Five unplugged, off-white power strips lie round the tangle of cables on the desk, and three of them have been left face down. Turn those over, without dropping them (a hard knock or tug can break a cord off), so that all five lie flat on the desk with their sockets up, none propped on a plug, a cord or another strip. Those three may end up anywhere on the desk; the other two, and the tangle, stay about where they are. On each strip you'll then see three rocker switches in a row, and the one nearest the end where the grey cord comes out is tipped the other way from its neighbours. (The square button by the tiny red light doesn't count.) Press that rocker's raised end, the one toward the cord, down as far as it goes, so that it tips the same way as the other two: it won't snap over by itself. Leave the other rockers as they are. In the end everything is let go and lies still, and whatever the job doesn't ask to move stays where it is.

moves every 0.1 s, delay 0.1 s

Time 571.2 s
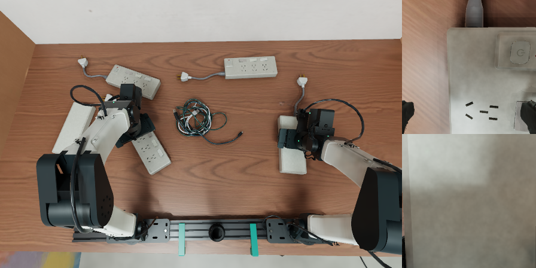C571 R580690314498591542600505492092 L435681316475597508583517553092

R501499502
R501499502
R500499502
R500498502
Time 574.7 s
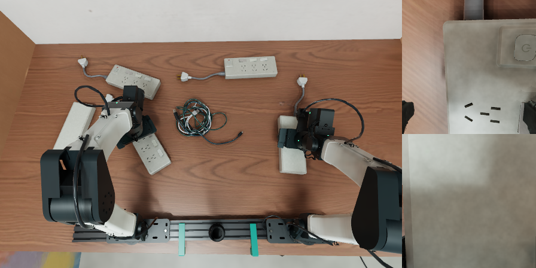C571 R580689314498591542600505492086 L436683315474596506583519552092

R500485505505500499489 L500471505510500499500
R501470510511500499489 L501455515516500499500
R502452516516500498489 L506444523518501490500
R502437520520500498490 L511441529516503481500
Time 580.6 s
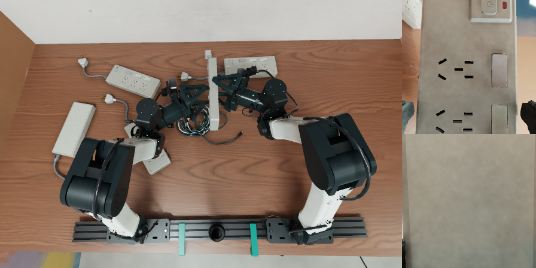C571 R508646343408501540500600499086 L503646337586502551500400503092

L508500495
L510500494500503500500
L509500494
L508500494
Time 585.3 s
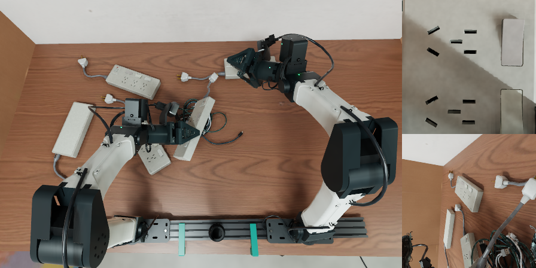C571 R525645362420539546548587509092 L492661308585551514553419473087

R514539533507501471500 L506494474536526522490
R513540533506502471500 L505501472532524522490
R510540531506501471500 L504510467527522523490
R507540530505501471500 L503517464523521524490
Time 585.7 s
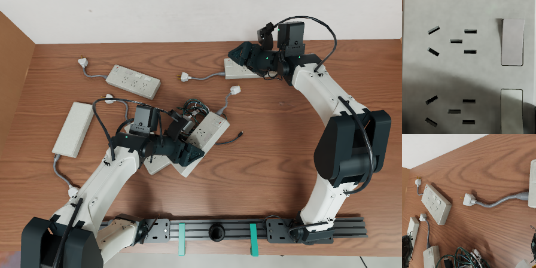C571 R529649372436556552572567516092 L494662294571570509556451433087

R507543529504501471500 L503521466521519525490
R508545529503502471500 L503524468521518525490
R508550529502502471500 L501531473520516525490
R507553528502502471500 L500537479520515524490
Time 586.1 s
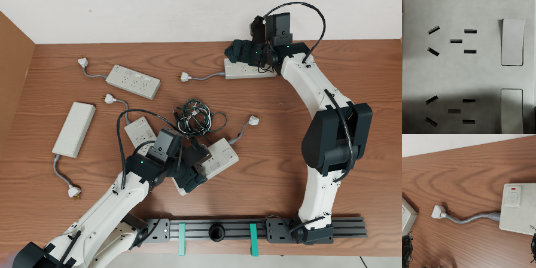C571 R529653380450566556585548521092 L497671281554584508547477415087

R506557526501502472500 L498541491515508517490
R506559523500502474500 L496542499510503511490
R506558519498502481500 L494535504505499507490
R506556514496502488500 L494527502502498504490
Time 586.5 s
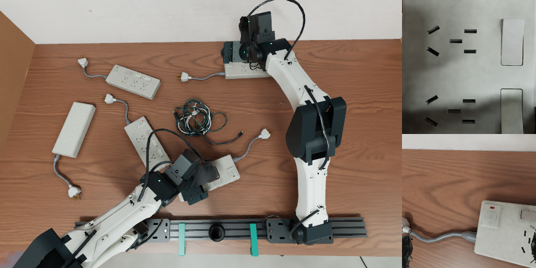C571 R527663389467572561595523523092 L497686275540590515538499407087

R507550509495502492500 L498516503
R505545505495502495500 L500511503
R504537503495502496500 L501506503
R503531501495501497500 L500503502
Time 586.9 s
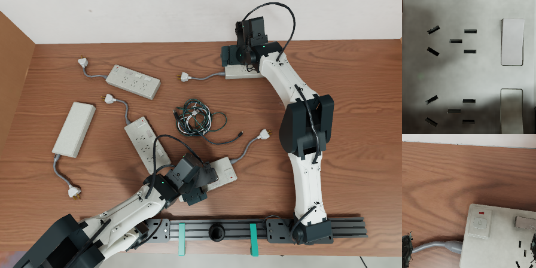C571 R528670391471574561596519522092 L496690276540590517538501407087

R503529500495501497500 L499502501
R503530499495501497500 L499502501
R503531498495501497500 L499502501
R503531498495501498500 L499502501
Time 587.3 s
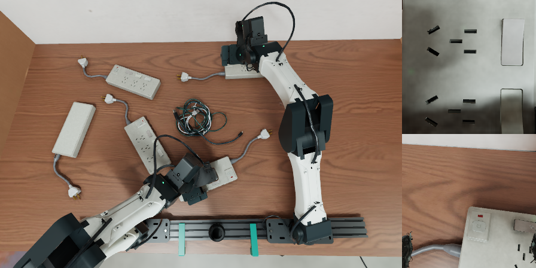C571 R528670392472574562596518522092 L496690276540590517538501407087

R502528498495501498500 L499502501
R502519498496500499500 L499502500
R501508500
R500498501
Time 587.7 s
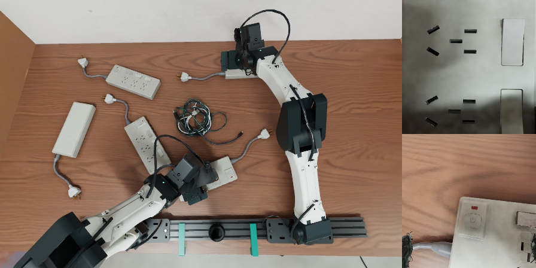C571 R529678391473577558596518520092 L497691276540590517538501407087

R500495501
R501498499
hold
hold
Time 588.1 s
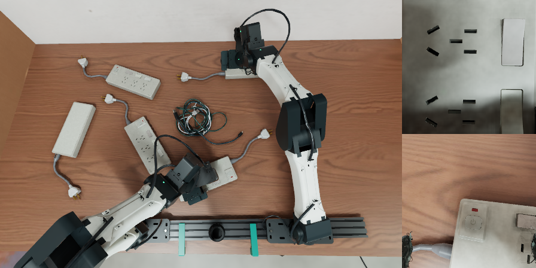C571 R529677392473576559596518521092 L497691276540590517538501408087

R497498507503501501500 L499500500499499501514
R494496516507501501500 L499500500499499501507
R493501518508501502500 L504488503503500497506
R494510514507501502500 L512473508509502491500
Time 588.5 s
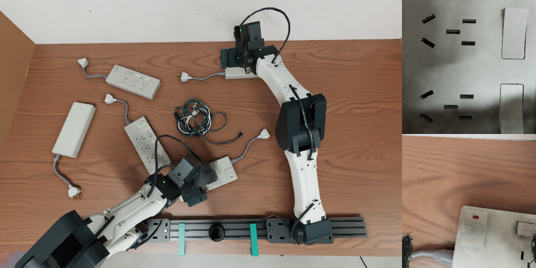C571 R528675395472572563596518521092 L496692275538591516539499408092

R496517505 L517460510514503487500
R498522499498501500500 L519456509515504486500
R499524494496501499500 L521459510511503495500
R499522494496501499500 L523462513507502504500
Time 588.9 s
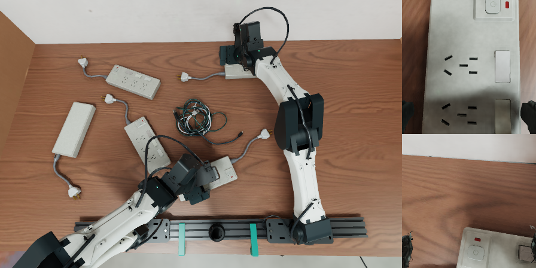C571 R527675398472569567596518522092 L500682278548584525538505408092

R499519495496501499500 L529471523504499515500
R499518495497501499500 L531481531503497521500
R499517495497501499500 L523498529503496522500
R499516495497501499500 L515506525504496520500
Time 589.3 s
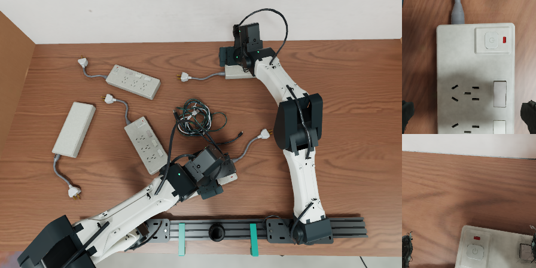C571 R527677398472569566596518522092 L508676282531592522536510407092

R499514496497501500500 L506510515503497515500
R500511497 L502510509502499509500
R501507498 L502503505502500504500
L504498504
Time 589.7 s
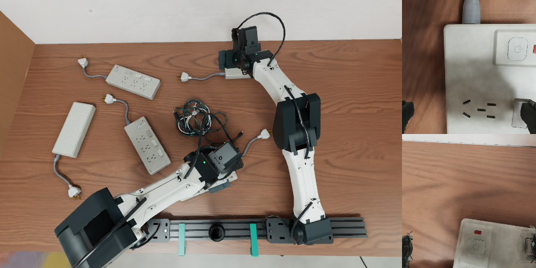C571 R527680396473571565596517522092 L509682286514597522537515408092

L505494504503501500500
L506493504503501499500
L506493503503502499500
L507493503502502499500
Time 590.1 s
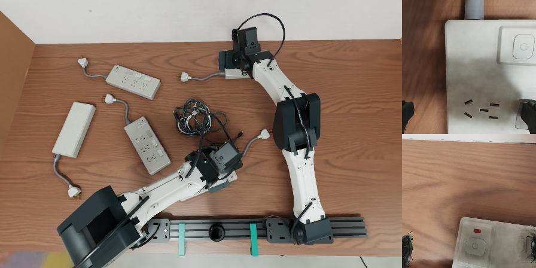C571 R527681396473571565596518521092 L508682286513597522537516409092

L505494503
L503496502
hold
hold
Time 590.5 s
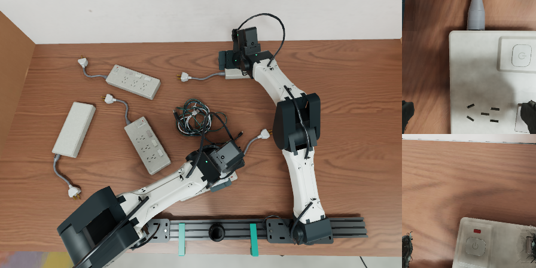C571 R527681396473571565596518521092 L510681287514596524537517409092

hold
R500501500 L500502499
R500503500 L499504499500500501500
R501507499499500499500 L498508498499500502500
R501510499498500499500 L496512498497500504500
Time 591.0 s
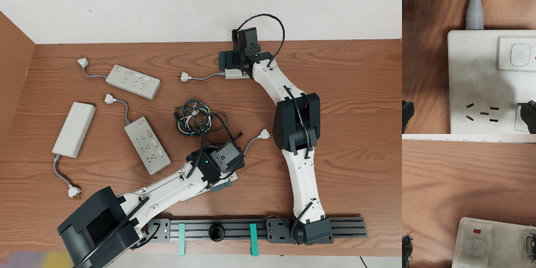C571 R527681396473571565596518521092 L510681287513596524536517408092

R501520495495500499500 L494515496497500505500
R502530491493500498500 L492515495497500505500
R503535488491500498500 L490514494497500505500
R504545484489500497500 L487518492496500506500
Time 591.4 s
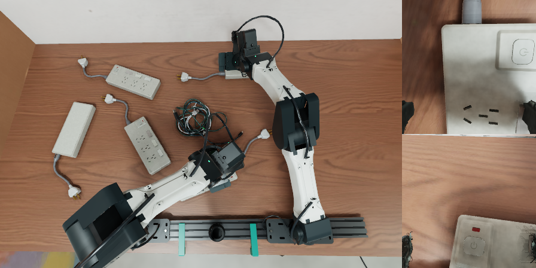C571 R527683396473572564596518521092 L509683286511597522536517408092

R504544485489500497500 L487517492496500506500
R504543485489500497500 L488515492496500505500
R504542485490500498500 L488515493496500505500
R504541486490500498500 L488515493496500505500
R504543485489500497500 L488515493497500505500
R504543485489500497500 L488515492496500505500
R504542486490500498500 L488515492496500505500
R504542486490500498500 L488515493497500505500
R504542485489500498500 L488515492496500505500
R503531488492500498500 L493500496500500500500
R503517491495500499500 L498484499503500496500
R502503493497500499500 L504466503507500490500
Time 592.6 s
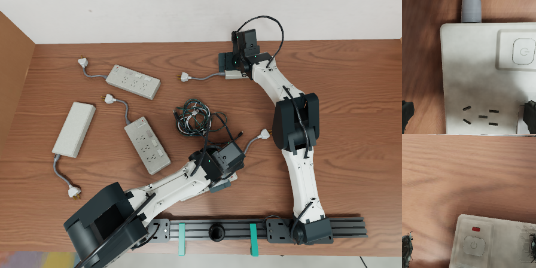C571 R527683396473572564596518521092 L509683286511597522535517408092

R501488496500500500500 L511450508511500485500
R500473500503500501500 L494443516508492487500
R500458503506500502500 L476441523504485490500
R499439505506500505500 L453450530502481491500
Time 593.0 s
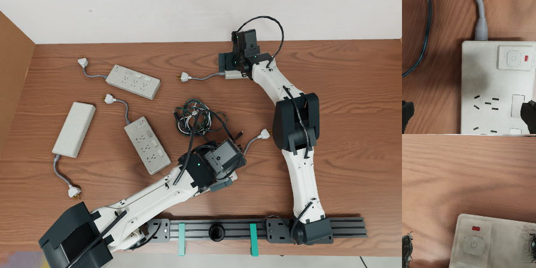C571 R527683396473572564596518521092 L508667290519593530541520411092

R498420508507499509500 L441461533502480490500
R497407502506499518500 L431475529500482492500
R496399495505498526500 L429485524499485493500
R501410479500497531500 L428493520498488493500
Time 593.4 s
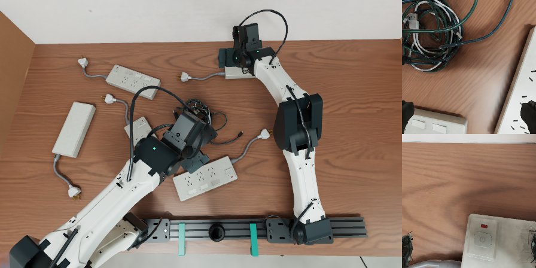C571 R526674395468571563595525520092 L487656301517591538563519425092

R504428465496496532500 L428498517498490493500
R502449455494495533500 L429502515498491493500
R499460448492494533500 L431504514498493493500
R499465443491493533500 L432506516498493493500
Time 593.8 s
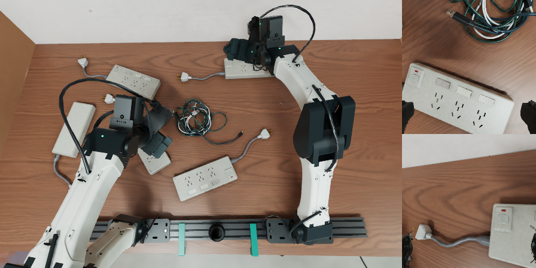C571 R529660386449561560584552518092 L459654310513591540579516440092

R500463441491493534500 L433507520499494492500
R502462438492493534500 L433506522501494492500
R503464435491493534500 L432506523502493493500
R503468431490492533500 L432507525503493493500
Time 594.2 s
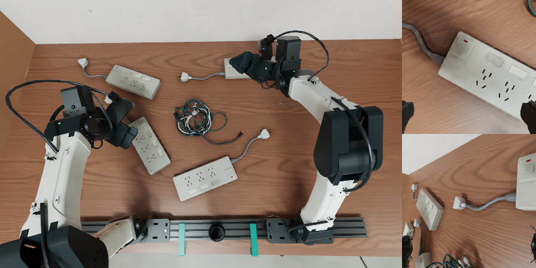C571 R531657368430547554562577514092 L433657316511592538588509453092

R504471428489492533500 L430509526504492493500
R505474426489492532500 L430514525504491493500
R506476425488491531500 L430517524503490494500
R506478429487491528500 L432523523503490494500
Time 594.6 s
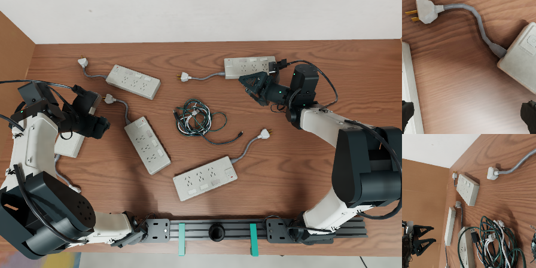C571 R533653347417524550534593512092 L407662324510591539594505465092

R506480432485491526500 L433527523503489494500
R506482442486492521500 L446534518503491494500
R505484450486493517500 L459538514503494495500
R504485464489494512500 L479533508503497495500
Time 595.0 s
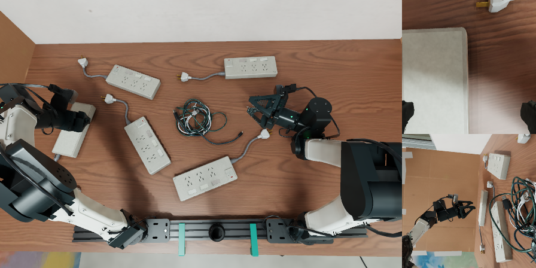C571 R536649327411506545510599506092 L385672331507591541597503477092

R503485473492495509500 L491527504503499496500
R502487485495497505500 L498514502503499496500
R501488491498498503500 L502508499503500495500
R501488495 L503508497502500495500
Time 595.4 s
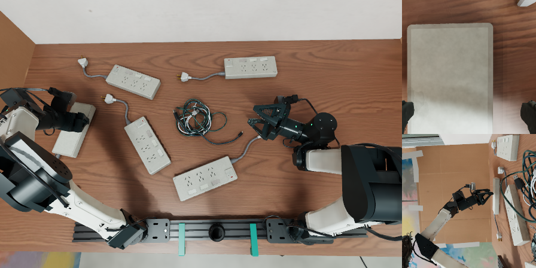C571 R536648319409502542500600497092 L381679333506591542598503479092

R501489496 L503508497501500495500
R501489497503498500500 L503509496501499495500
R501489497504498500500 L503509496501499495500
R501491498503499500500 L503508496501500496500
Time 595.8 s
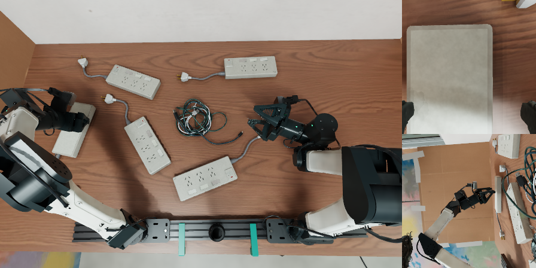C571 R536647318409501541499600496092 L380679333507590543598502479092

R501495499 L504507496500500497500
R501497500 L503505498
L502502500
hold
